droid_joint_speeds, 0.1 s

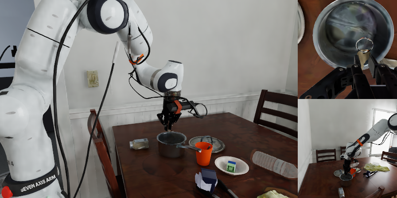R joints -31 27 29 -115 -3 142 -71, 615 -15 136, 3 15 -99, -93 37 3, 20. Camera -125 -592 527, 70 67 -24, 69 -73 -3

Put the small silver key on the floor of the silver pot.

[0.02, 0.00, -0.02, 0.02, -0.01, -0.05, 0.02, 1.00]
